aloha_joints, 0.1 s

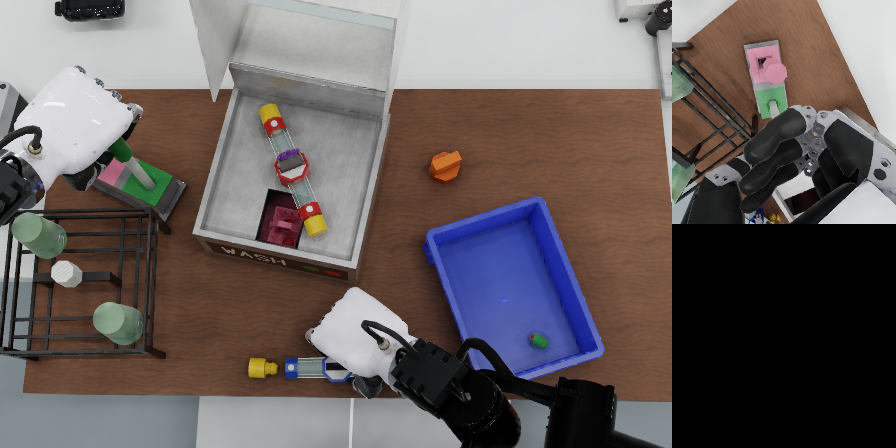R joints 23 -12 25 106 -128 38 -28, 235 29 49, -37 37 -85, 70 71 1, 35, tips -56 110 186, -63 170 204, -63 120 151, -83 124 141, -103 129 132. L joints -35 51 -46 -95 128 -20 -4, 451 267 204, 7 -15 -99, 82 -55 14, 18, tips 36 117 188, 39 173 198, 43 127 147, 64 131 139, 85 135 132. Camera 159 4 976, 26 3 -96, 2 -100 -3
[-0.606, 0.896, -0.803, -1.660, 2.227, -0.351, -0.072, 0.20, 0.036, 0.117, 0.188, 0.039, 0.173, 0.198, 0.043, 0.127, 0.147, 0.064, 0.131, 0.139, 0.085, 0.135, 0.132, 0.394, -0.202, 0.444, 1.847, -2.234, 0.660, -0.487, 0.39, -0.056, 0.110, 0.186, -0.063, 0.170, 0.204, -0.063, 0.120, 0.151, -0.083, 0.124, 0.141, -0.103, 0.129, 0.132]

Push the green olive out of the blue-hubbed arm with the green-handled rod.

[-0.597, 0.886, -0.796, -1.655, 2.235, -0.342, -0.065, 0.00, 0.036, 0.117, 0.188, 0.039, 0.173, 0.198, 0.043, 0.127, 0.147, 0.064, 0.131, 0.139, 0.085, 0.135, 0.132, 0.394, -0.200, 0.443, 1.843, -2.233, 0.665, -0.489, 0.00, -0.056, 0.110, 0.186, -0.063, 0.170, 0.204, -0.063, 0.120, 0.151, -0.083, 0.124, 0.141, -0.103, 0.129, 0.132]
